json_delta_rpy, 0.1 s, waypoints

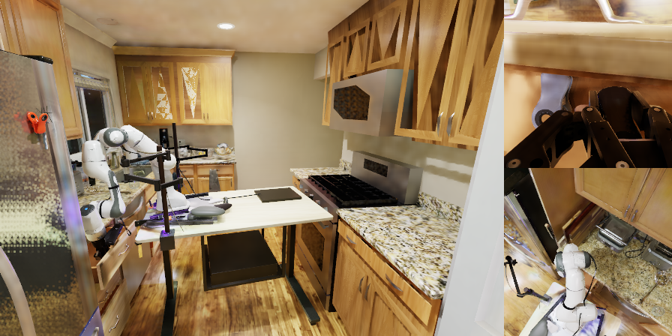R 307 268 -133, -4 -27 -96, 13 95 -27, 33. Camera -204 1583 663, -24 -94 -24, -97 25 0

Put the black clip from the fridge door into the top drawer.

{"arm": {"position": {"x": 2.3, "y": -1.6, "z": 4.3}, "rotation": {"roll": 0.1, "pitch": -0.1, "yaw": -0.1}, "grip": 0.00}}
